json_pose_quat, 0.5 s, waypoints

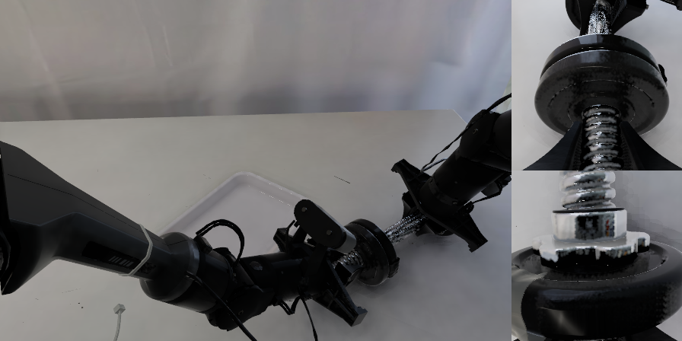R 395 -300 34, 33 5 -94, -81 -50 -31, 25. L 305 -161 44, 46 -76 -45, -85 -53 1, 26. Camera -10 -43 462, 79 2 -61, 0 -100 -4
{"right": {"position": [0.395, -0.300, 0.034], "rotation": [0.104, -0.857, 0.487, -0.131], "gripper": 0.025}, "left": {"position": [0.305, -0.161, 0.044], "rotation": [0.258, 0.746, -0.413, 0.454], "gripper": 0.026}}

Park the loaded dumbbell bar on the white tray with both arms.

{"right": {"position": [0.403, -0.296, 0.066], "rotation": [0.090, -0.860, 0.485, -0.134], "gripper": 0.000}, "left": {"position": [0.305, -0.166, 0.083], "rotation": [0.268, 0.737, -0.406, 0.469], "gripper": 0.000}}
